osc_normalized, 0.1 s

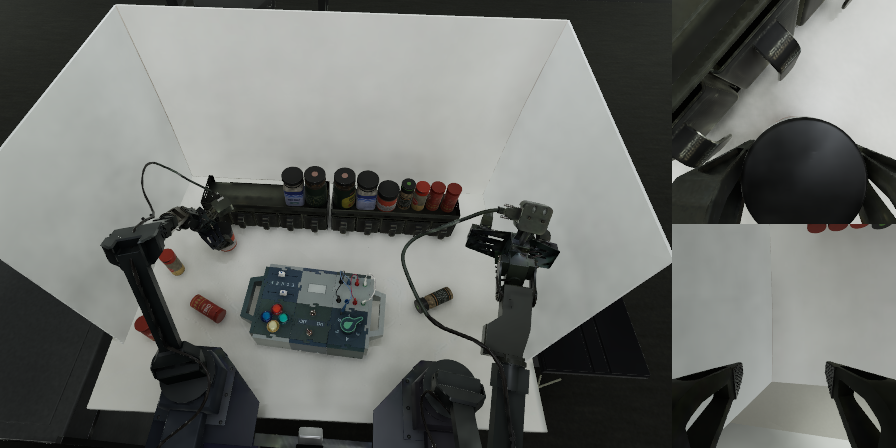R 273 -370 462, 92 -24 -31, 25 97 0, 66. L 443 339 49, 28 -32 -91, -76 -65 -1, 61. Camera -161 -48 1096, 54 3 -84, 5 -100 0

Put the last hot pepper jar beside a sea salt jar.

[0.000, 0.000, 0.000, 0.000, 0.000, 0.000, -1.00, -0.005, -0.002, 0.058, -0.001, 0.008, -0.005, 0.38]
